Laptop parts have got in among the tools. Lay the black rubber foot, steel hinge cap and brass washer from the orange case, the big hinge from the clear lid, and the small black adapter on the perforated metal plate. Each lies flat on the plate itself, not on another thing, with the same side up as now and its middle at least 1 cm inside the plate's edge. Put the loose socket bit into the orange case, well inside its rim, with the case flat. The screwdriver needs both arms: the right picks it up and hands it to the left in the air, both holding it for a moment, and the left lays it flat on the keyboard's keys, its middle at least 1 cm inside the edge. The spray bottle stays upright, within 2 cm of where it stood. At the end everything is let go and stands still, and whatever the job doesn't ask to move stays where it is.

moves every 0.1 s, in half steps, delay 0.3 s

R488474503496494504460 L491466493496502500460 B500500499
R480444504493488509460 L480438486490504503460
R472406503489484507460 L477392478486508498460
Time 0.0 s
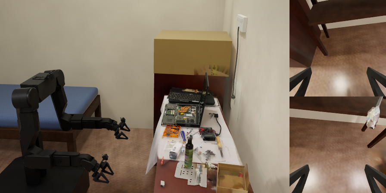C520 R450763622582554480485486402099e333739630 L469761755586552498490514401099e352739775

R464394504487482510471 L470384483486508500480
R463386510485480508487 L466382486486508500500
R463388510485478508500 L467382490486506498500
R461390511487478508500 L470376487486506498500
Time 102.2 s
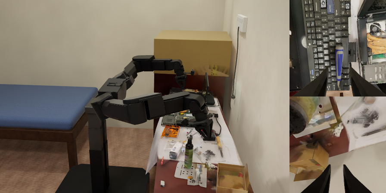C520 R574666562536592484551496586022e488616548 L569673770528596496473504404037e484629806

R505504560500502498525
R501504560500512496525
R506508588500506496514
R506508568
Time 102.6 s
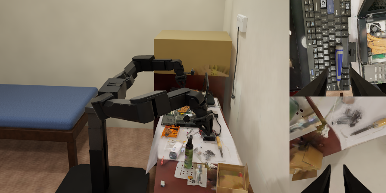C520 R577666573539590480557493582027e495617553 L569673770528596496473504404037e484629806

R497506559502502504500e530496529
R487504558503512506500e520444548
R495492579500510504500
R511462539493510493500e507424558
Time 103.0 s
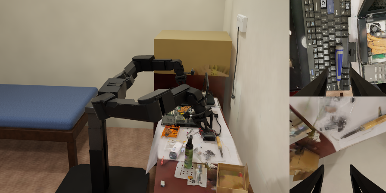C520 R578666585540589477561492579046e502618557 L569673770528596496473504404037e484629806

R504466532498514496500e504442550
R487492542500518504500
R494488553496514500500
R502486534498510500500e499440563
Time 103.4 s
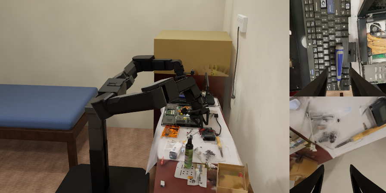C520 R574669600534591478567493574046e506607569 L569673770528596496473504404037e484629806

R495484525494512499500e490430572
R487488542496514500500
R482492556495512505500
R490492535496508502500
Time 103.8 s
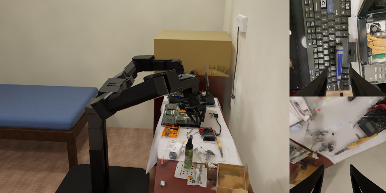C520 R571669610528593476573495568046e508598580 L569673770528596496473504404037e484629806

R495490529494508499500
R487494544500514502500e502482548
R483492562496512502500e506482566
R495494541500508500500
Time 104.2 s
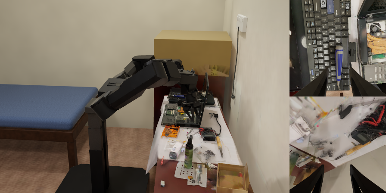C520 R567669621523594474578498562046e508589596 L569673770528596496473504404037e484629806

R498516520496506498500
R496540521498508498500e523520505
R485556530498504504500e534534500
R483578524503500508500
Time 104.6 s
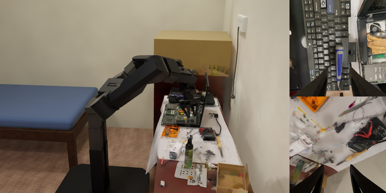C520 R565670631519594473583500556046e510587605 L569673770528596496473504404037e484629806

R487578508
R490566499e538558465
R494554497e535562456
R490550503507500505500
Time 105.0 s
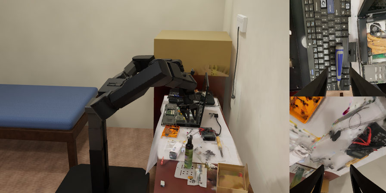C520 R565678635518594472586498551046e514591605 L569673770528596496473504404037e484629806

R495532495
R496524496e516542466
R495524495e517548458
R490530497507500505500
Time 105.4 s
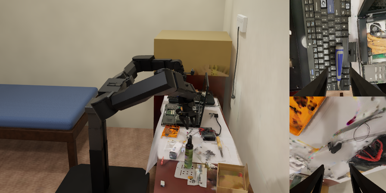C520 R564689635517594470586501552046e521601601 L569673770528596496473504404037e484629806

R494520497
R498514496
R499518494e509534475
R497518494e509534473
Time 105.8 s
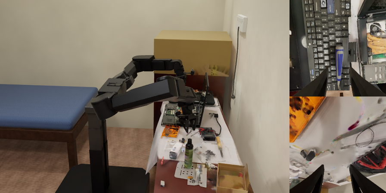C520 R564693635518594470585500552046e524609596 L569673770528596496473504404037e484629806

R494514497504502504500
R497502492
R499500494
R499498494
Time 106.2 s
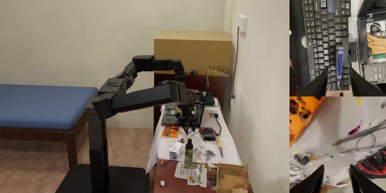C520 R564696635519594470585500553046e525613594 L569673770528596496473504404037e484629806

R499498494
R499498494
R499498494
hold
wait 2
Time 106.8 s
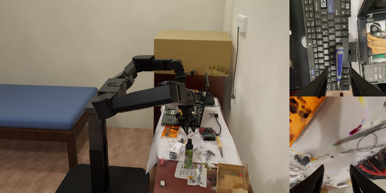C520 R564696635518594471585500552046e525613594 L569673770528596496473504404037e484629806

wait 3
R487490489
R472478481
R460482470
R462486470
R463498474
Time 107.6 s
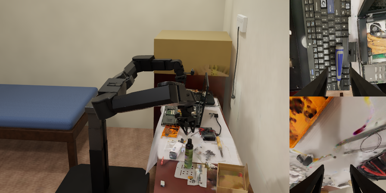C520 R562696634517594471585501553046e524613592 L569673770528596496473504404037e484629806

R469500479
R482494484
R486498487
R488504487
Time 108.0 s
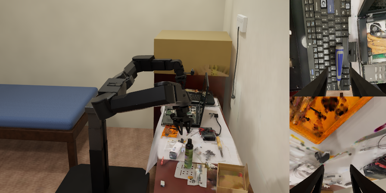C520 R555694629517595472585500553046e520611585 L569673770528596496473504404037e484629807

R488506487
R490506487
R492508487
R492510487
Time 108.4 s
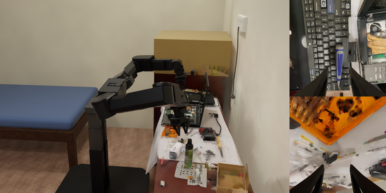C520 R551695627517595472585500553046e518611582 L569673770528596496473504404037e484629807

R495508489
R499504492
R501502494
R504502496
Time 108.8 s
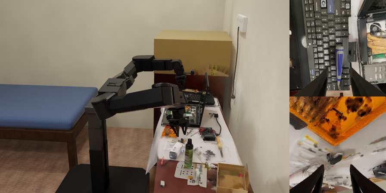C520 R550695626517595473585500553046e518611580 L569673770528596496473504404037e484629807

R504502496
R504502496
hold
hold
hold
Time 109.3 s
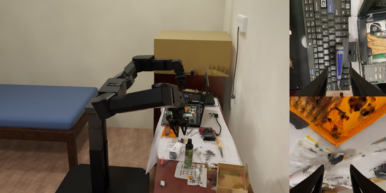C520 R550696625517594472585500553046e517611580 L569673770528596496473504404037e484629807

hold
R502510496
R501518494
R497524494
R497522492
R499518492
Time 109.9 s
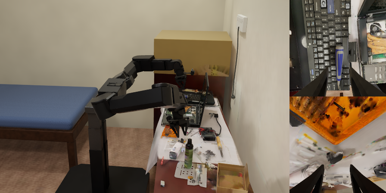C520 R550696625519594471585499553046e518611580 L569673770528596496473504404037e484629807

R499518494
R500512496
R500512496
R502512496
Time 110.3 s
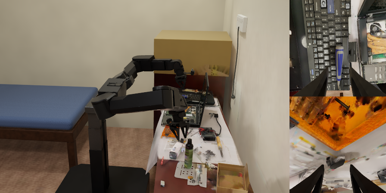C520 R551699623519594470585500553046e518614579 L569673770528596496473504404037e484629807

R500512496
R500506498e501514490
R500502498502502502460e501512490
R498504502504502504460
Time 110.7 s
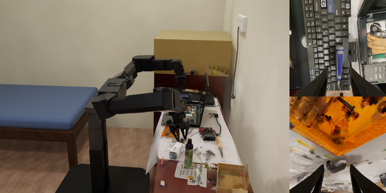C520 R551701623519594471584500554046e519615579 L569673770528596496473504404037e484629807

R498504500502502502468
R500504500502502502469
R498504500502502502469
hold
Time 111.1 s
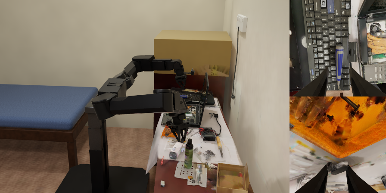C520 R550702622518594470584500554032e519617578 L569673770528596496473504404037e484629807

hold
hold
hold
hold
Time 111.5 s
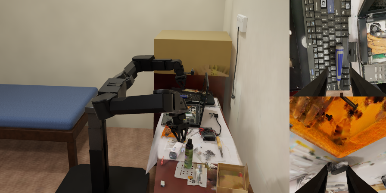C520 R551702622518594471585500553032e519617577 L569673770528596496473504404037e484629807

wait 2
R496490504
R495480507
R497454508
R499432510
R498418484497488494490
R489424459497480494490
R481452440502478496490
